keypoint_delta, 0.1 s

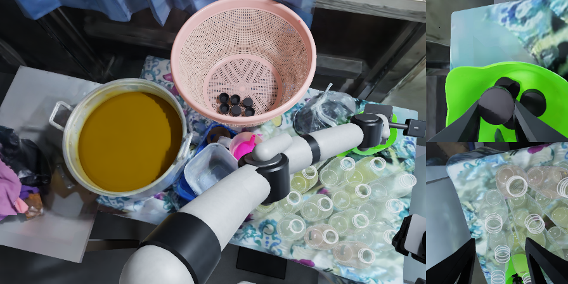R 315 647 -13, -5 100 -6, -89 -2 45, 48. L 389 845 306, 47 86 21, -21 33 -92, 32. Camera 919, -10 95 31, 99 10 0

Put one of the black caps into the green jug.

R501498500505500502497500505 L502499500502497504500500494
